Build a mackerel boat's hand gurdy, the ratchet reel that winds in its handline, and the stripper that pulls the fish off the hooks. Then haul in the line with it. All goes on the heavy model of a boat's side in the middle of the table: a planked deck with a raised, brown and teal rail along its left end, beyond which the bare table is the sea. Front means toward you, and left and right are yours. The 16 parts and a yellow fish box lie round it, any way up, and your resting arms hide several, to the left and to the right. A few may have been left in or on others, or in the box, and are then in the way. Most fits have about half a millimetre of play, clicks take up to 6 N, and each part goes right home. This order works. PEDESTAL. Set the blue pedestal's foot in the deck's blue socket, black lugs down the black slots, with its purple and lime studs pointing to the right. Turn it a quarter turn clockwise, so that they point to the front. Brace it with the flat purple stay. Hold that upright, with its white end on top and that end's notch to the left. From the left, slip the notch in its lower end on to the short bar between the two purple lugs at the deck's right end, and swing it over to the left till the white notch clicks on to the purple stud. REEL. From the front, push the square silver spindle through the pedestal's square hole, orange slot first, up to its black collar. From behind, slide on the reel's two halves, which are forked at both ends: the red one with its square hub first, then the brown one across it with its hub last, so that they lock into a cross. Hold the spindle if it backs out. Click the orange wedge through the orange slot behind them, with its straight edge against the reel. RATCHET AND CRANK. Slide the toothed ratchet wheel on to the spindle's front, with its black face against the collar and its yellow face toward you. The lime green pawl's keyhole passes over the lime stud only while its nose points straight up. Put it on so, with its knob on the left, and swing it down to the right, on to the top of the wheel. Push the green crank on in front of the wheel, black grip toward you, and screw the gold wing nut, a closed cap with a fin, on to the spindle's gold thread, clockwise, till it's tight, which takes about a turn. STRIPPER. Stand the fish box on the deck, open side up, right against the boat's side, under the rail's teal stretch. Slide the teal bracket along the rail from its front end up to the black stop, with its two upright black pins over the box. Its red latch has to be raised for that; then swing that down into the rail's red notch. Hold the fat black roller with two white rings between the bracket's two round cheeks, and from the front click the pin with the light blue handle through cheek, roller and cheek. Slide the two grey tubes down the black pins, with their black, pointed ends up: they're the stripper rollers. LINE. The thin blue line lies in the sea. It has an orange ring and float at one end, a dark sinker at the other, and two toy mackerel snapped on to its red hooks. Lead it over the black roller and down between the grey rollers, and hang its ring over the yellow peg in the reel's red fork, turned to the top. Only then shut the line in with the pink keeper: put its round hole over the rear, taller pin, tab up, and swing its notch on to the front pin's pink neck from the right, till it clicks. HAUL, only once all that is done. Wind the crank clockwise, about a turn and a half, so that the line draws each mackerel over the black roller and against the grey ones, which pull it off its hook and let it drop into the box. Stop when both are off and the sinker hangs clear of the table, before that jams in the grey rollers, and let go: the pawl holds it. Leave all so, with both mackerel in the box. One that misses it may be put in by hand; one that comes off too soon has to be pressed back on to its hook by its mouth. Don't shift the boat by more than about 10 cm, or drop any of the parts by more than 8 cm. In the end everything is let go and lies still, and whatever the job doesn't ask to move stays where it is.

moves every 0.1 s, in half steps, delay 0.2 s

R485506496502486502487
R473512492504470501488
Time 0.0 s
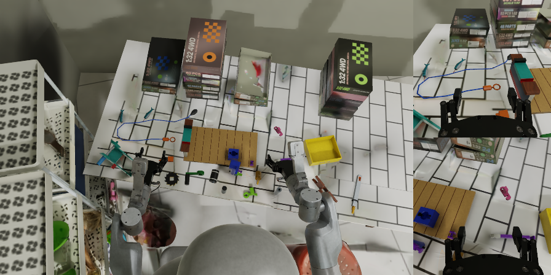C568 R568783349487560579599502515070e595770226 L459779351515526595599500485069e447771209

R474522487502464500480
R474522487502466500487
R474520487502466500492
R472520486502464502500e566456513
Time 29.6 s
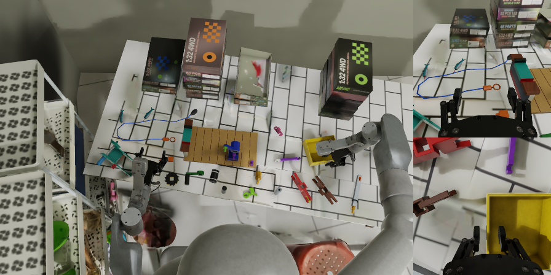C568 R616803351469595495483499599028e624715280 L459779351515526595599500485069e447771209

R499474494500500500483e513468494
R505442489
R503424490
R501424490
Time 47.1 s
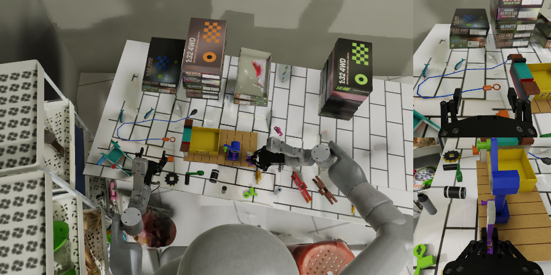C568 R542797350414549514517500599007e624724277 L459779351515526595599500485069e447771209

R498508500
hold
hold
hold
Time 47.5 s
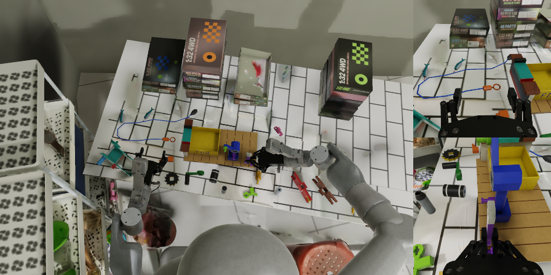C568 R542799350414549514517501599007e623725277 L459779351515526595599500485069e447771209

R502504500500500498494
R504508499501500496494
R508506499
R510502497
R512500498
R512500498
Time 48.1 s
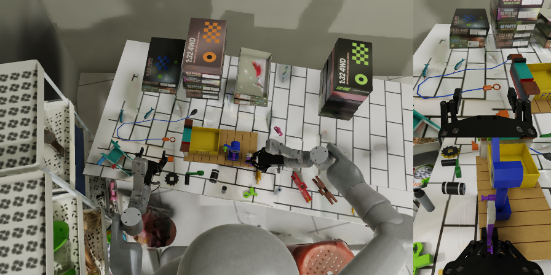C568 R542799350415550515517500599007e623725277 L459779351515526595599500485069e447771209

R508500499
R506500501
R502500500
hold
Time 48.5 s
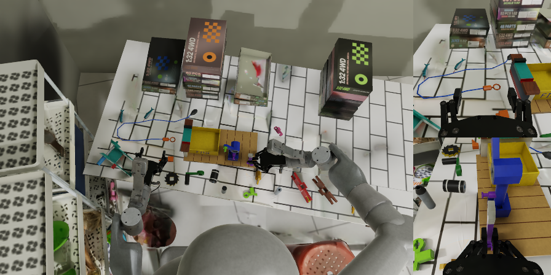C568 R544799350415550515517500599006e624725277 L459779351515526595599500485069e447771209

R508500499
R514500498
R518500498
R516500500
R512502500
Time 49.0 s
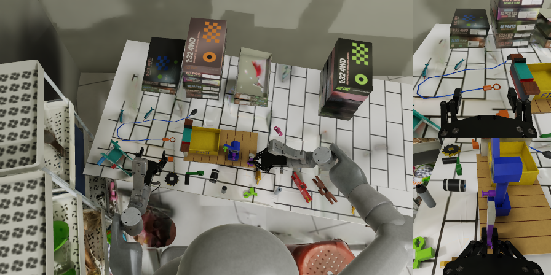C568 R545799350415550515517500599007e624724276 L459779351515526595599500485069e447771209

R510502501
R508500501
R506500501
R504500501
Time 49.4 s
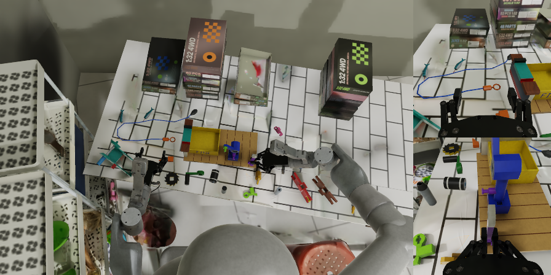C568 R546799350415550514516500599007e624724276 L459779351515526595599500485069e447771209

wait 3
R504500499496500488494
R506500499495498476494
R506500499498498482494
R504500499
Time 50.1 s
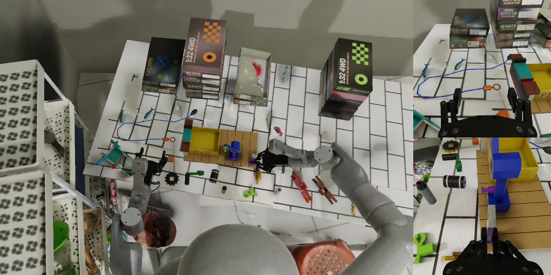C568 R546800350417555513516501599007e624723276 L459779351515526595599500485069e447771209

hold
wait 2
R498500500498494488494
R496498501497488474494
R494498501496490468494
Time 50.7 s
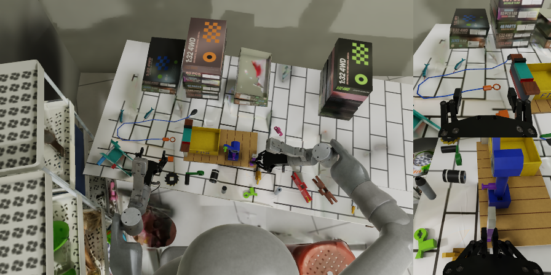C568 R547800349421560512515501599007e625721277 L459779351515526595599500485069e447771209

R492498501497494466494
R492500501497498466494
R490500501497498466494
R490500501497498466494
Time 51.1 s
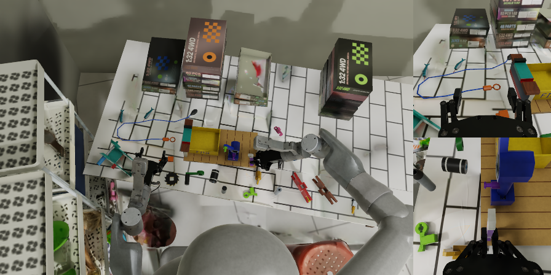C568 R546800350436576506511501599007e622716282 L459779351515526595599500485069e447771209

R490500501497498464494
R492502501497498464494
R492502501497498466494
R492502501497498466494e454490534
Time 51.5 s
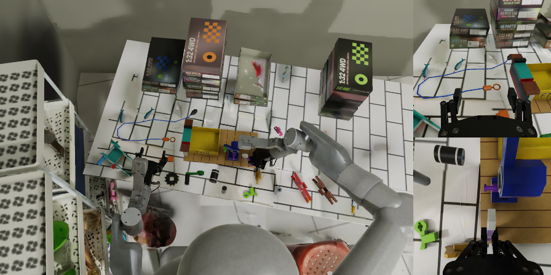C568 R545800350457590504511501599007e617711288 L459779351515526595599500485069e447771209

R492504501497498464494
R490504501495500466494
R492504501495500466494
R494502501499498478494
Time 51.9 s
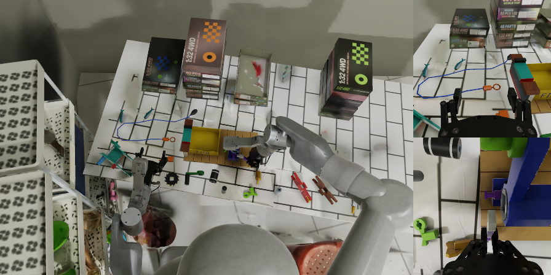C568 R544801350480598502511500599007e608708295 L459779351515526595599500485069e447771209

R496502501501498492494
hold
hold
hold
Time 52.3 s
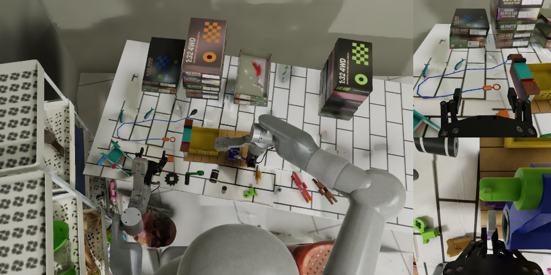C568 R543801350492600501511500599006e600706299 L459779351515526595599500485069e447771209

R496504501498500488494
R494506501497498478494
R492508501499498474494
R492508501499498474494
R494506501498498484494
R496504501
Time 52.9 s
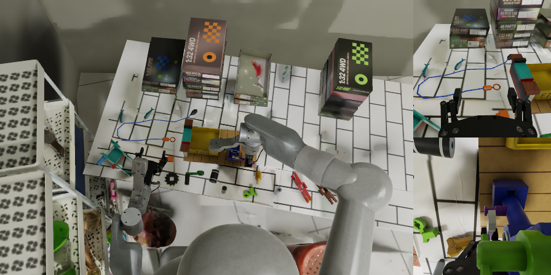C568 R542802350507600499511500599007e592705302 L459779351515526595599500485069e447771209

R496504501
R496504501
R496504501
R496504501
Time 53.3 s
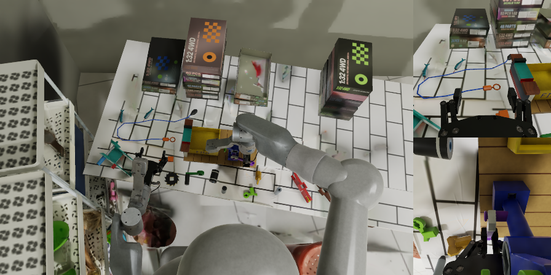C568 R542803350512599498511501599007e587704303 L459779351515526595599500485069e447771209

R496504501
R496504501
R496504501
R496504501
R496504501
R496504501
R496504501
R496504501
R494504501
R494504501
R494504501
R494504501
R494504501
R494504501
R494504501
R494504501
R494504501
R494504501
R494504501
R494504501
R494504501
R494504501
R494506501
R494506501
R494506501
R494506501
R494506501
R494506501
R494506501
R494506501
R494506501
R494506501
R494506501
R494506501
R494506501
R494506501
R494506501
R494506501
R492506499
R492506499
R494506499
R494506499
R492506499
R492506499
R494506499
R494506499
R492506499
R492506499
R494506499
R494506499
R492506499
R492506499
R492510501499498494494
R492514501498500488494
R492512501501498492494
R494510501
R494510501
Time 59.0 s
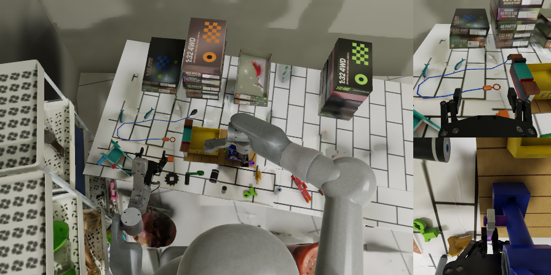C568 R542803350516599497512501599006e583704304 L459779351515526595599500485069e447771209

R494510501
R494510501
R494510501
R494510501
R494510501
R494510501
R494508501
R494508501
R494510501
R494510501
R496504501500498500494
R500500500500500500494
R500500500500500500514
R498500500500500500512
R501470492502500514509
R504438481503500526500
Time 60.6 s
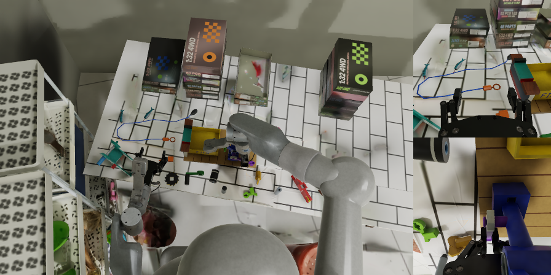C568 R542803350517598497513501599012e584704304 L459779351515526595599500485069e447771209

R526432480509510525517e606460466
R540444479513518520517e605472456
R555456474516524514511
R557462474516528512500
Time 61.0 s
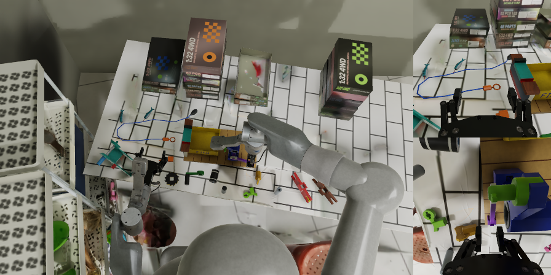C568 R545793348503600502517497598027e598699299 L459779351515526595599500485069e447771209

R535480477507516509500
R535482477509516509500
R545474476513524510500
R535484477507518509500e546488455
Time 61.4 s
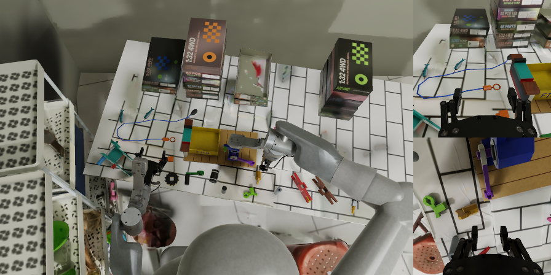C568 R555786344498599512533489594033e616700289 L459779351515526595599500485069e447771209

R540480483511516507500
R548472479515524510500
R538480481509518507500
R538478481509518507500
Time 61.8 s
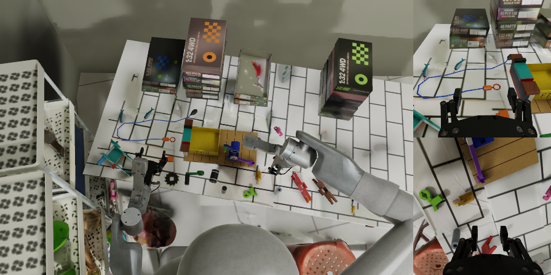C568 R564782341494597522548483586033e626700279 L459779351515526595599500485069e447771209

R547472478515524510500e544498425
R538480483511518507500
R538482481511518507500
R547478478515524510500
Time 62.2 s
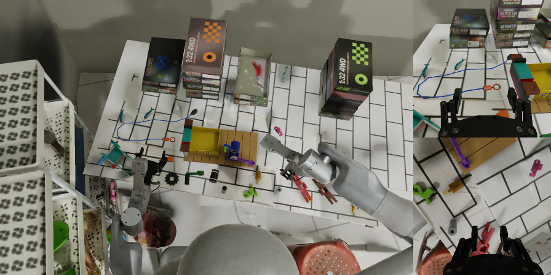C568 R573777337494595531561479576033e635700265 L459779351515526595599500485069e447771209

R563484471516530514500
R563490471516530514500
R563498471518530512500
R561502470518530512500
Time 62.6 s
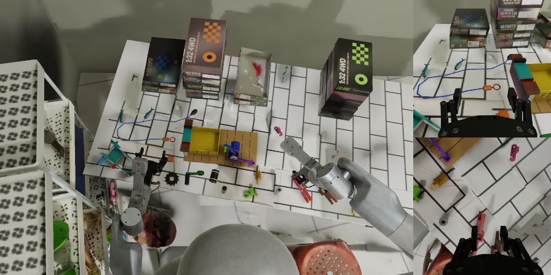C568 R584773334494590543575476562033e641702249 L459779351515526595599500485069e447771209

R562514465516530512500
R562520467516530512500
R562530467514530512500
R560534468514530512500
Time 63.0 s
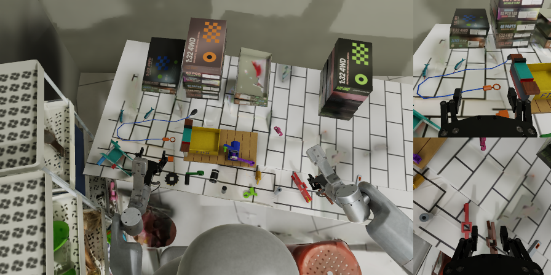C568 R597773329498583556588475540033e643703230 L459779351515526595599500485069e447771209

R537526477507518507500
R535530477507518507500
R544534480513522510500
R539534475509518507500
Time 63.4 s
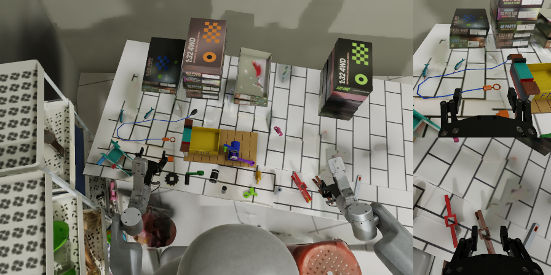C568 R607778325503577564595478522033e641703217 L459779351515526595599500485069e447771209

R541536476509520507500
R547538478513524508500
R541536476507520507500
R539536477507520507500
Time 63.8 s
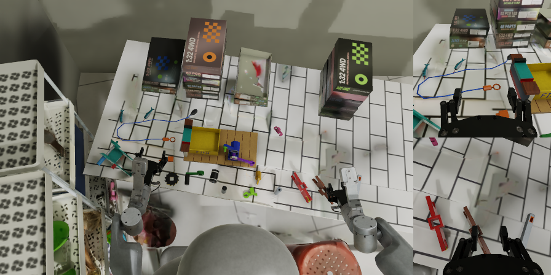C568 R616784322509571570598482506033e640702211 L459779351515526595599500485069e447771209

R548536479513524510500e501486506
R540534479509518507500e503486508
R537538477507516505500
R538534481509518509500
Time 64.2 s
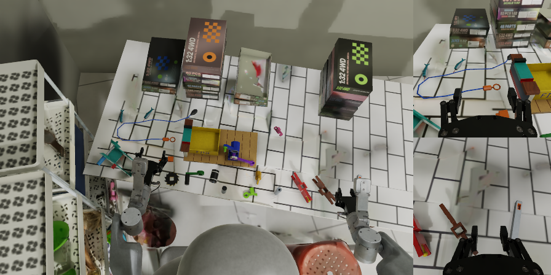C568 R625790319516565574599488489033e639700210 L459779351515526595599500485069e447771209

R538534479507518507500
R519520489504510503500
R513516492504508503500e507492523
R517514494507510505500e508490527
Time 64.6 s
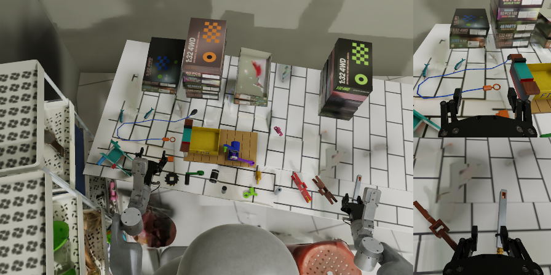C568 R633796315522561576597493477033e640700212 L459779351515526595599500485069e447771209

R517520488503508504500
R515518490502506502500
R511512492503506504500
R509512493503506504500
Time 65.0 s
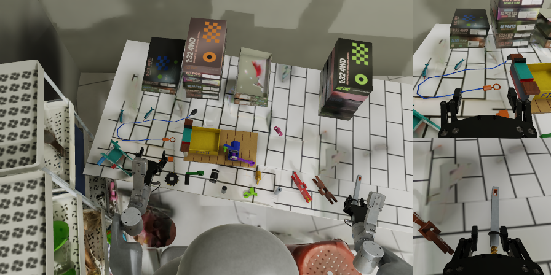C568 R636798314526559577596496471033e641699215 L459779351515526595599500485069e447771209

R509510495504506501500
R509512495502504502500
R505510495503504504500
R504504497e502494518
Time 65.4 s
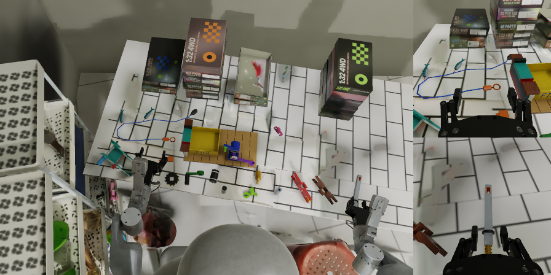C568 R639800313528557577594498467033e641700217 L459779351515526595599500485069e447771209

Re502492516
R496504499
R498504498
hold
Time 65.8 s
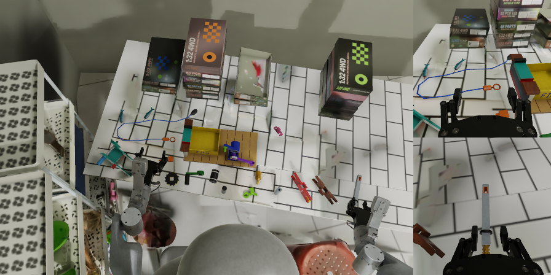C568 R640801312529557577594500466033e642699219 L459779351515526595599500485069e447771209

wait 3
R496516499
R492532499
R494538497
R496532497
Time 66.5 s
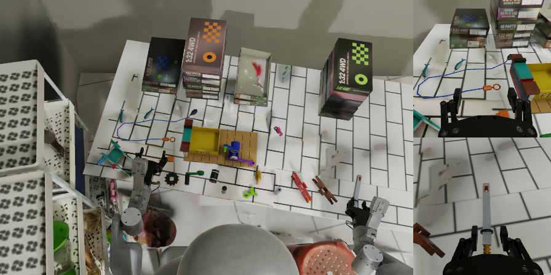C568 R639803313529556578594500465033e642700221 L459779351515526595599500485069e447771209

R499520496498500500472
R500508498498500500472
R501484504500500500482
R499466508500500498493
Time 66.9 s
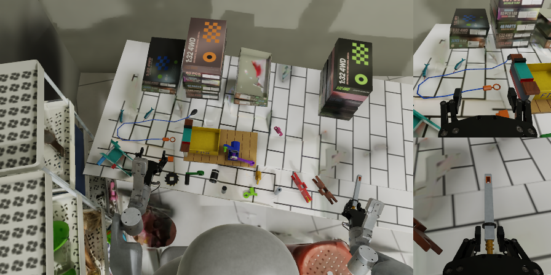C568 R639808312528557577594500466019e643702226 L459779351515526595599500485069e447771209

R500454514500500500493
R500452516502500500493
R501468510e496484488
R501486504e500490502
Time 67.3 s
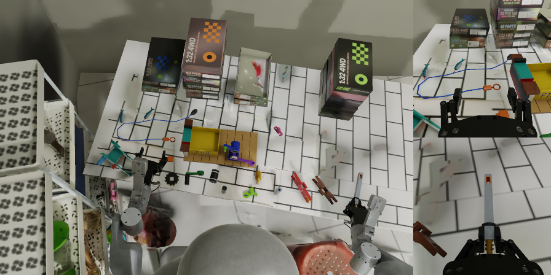C568 R638802314528558577594499466014e642700222 L459779351515526595599500485069e447771209

R497502496
hold
hold
hold
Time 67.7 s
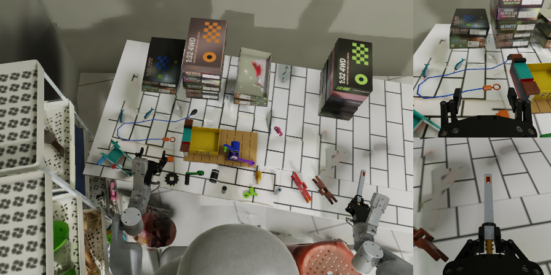C568 R639799315529557577594499466014e642698220 L459779351515526595599500485069e447771209

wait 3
R470492502502498512490
R442484504505498524490
R440478504507498523490
R440478504507498523490
R434478505507498525490
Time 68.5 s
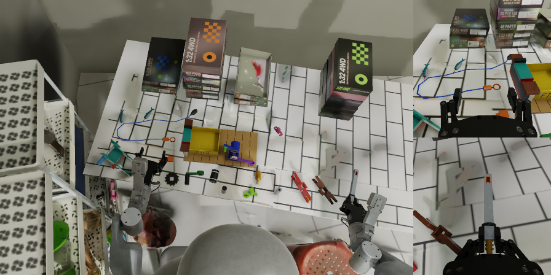C568 R631798315522558579594510467014e641697219 L459779351515526595599500485069e447771209

R438480504507498523490
R438482502507498523490
R434480503507498525490
R438480502507498523490
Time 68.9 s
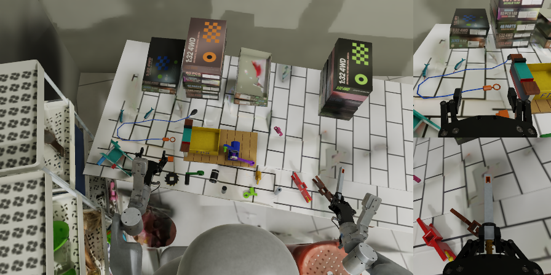C568 R618794316510557582591527469014e641697217 L459779351515526595599500485069e447771209

R438480502507498523490
R432482503507498525490
R434482505505496526490
R434484505505496526490
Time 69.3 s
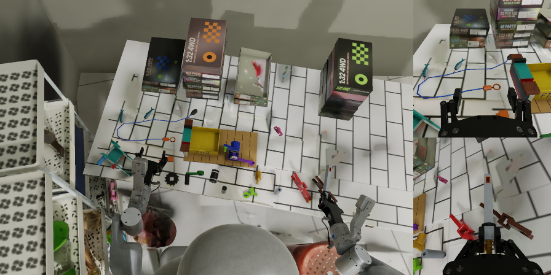C568 R605790316500554584585544472014e641697218 L459779351515526595599500485069e447771209

R432484503507498525490e506508533
R434486503507496523490e507510535
R431494499505496524490
R430492501505498526490
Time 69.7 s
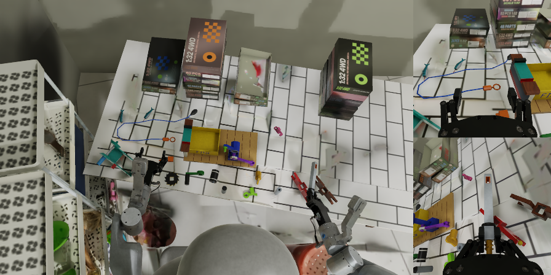C568 R592786317489548587576560476014e642699222 L459779351515526595599500485069e447771209

R431494499505496524490
R434494501505496524490
R430496501506496527490
R434498501505496524490
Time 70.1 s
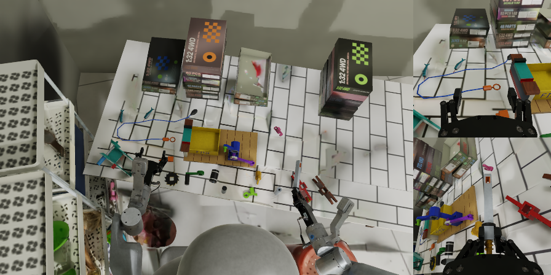C568 R578784318480542589565573480014e643703231 L459779351515526595599500485069e447771209

R436502501505496522490
R430502501507496525490
R436504501507496523490
R436506501505496524490
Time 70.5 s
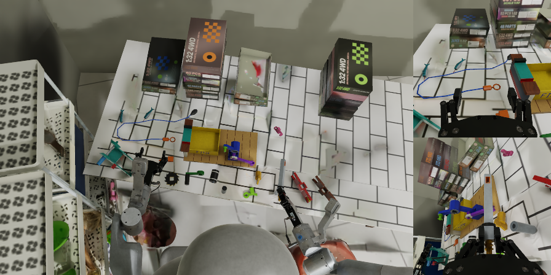C568 R565783319471533590551585485014e642710241 L459779351515526595599500485069e447771209

R430506501505496526490e479566523
R436504501505496522490e481566509
R439510496505498524490
R431510497505498526490
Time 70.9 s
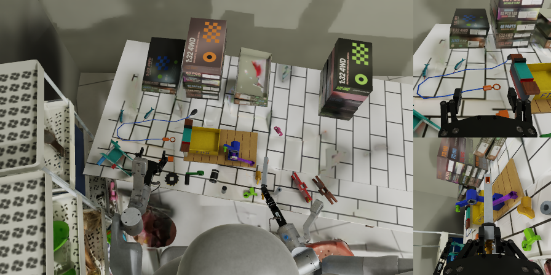C568 R551783320464522590536593491014e638721250 L459779351515526595599500485069e447771209

R435508499505496524490
R443504500505496522490e472564484
R450504501504498518490e474562473
R459508497502500516490
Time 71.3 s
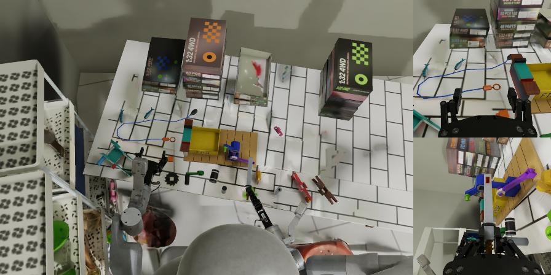C568 R538783320459512590519598496014e632734253 L459779351515526595599500485069e447771209

R466508499502500514490
R472506502501500510490
R484504500e490524473
R491502505501498504490e494520467
